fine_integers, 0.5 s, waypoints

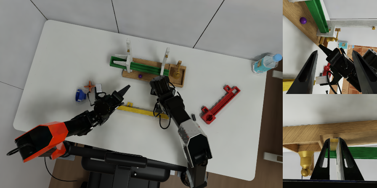R 398 -92 57, 51 10 -85, -3 99 10, 12. L 325 59 152, 84 -45 -31, 21 -25 95, 55. Camera 163 -35 1047, 17 3 -98, 21 -98 1
39800,-9174,5718,-50,26022,1434,1217,32466,5914,15167,17448,9065,8093,5536

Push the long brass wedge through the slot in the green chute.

41536,-9049,5754,-57,25995,1460,0,32477,5932,15159,17465,9048,8110,5606
